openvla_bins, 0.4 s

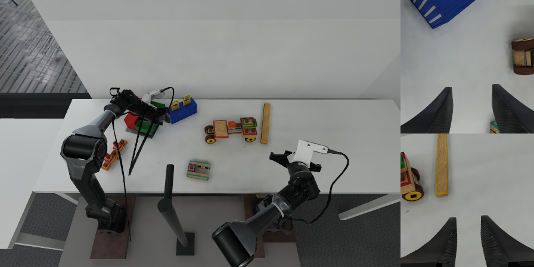R 332 79 775, 22 -28 93, 96 24 -15, 23. L -162 -54 936, 51 31 80, 86 -22 -47, 36. Camera 889, 0 -54 -84

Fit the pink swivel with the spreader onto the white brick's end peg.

128 128 128 128 128 128 61 105 112 133 104 106 80 101
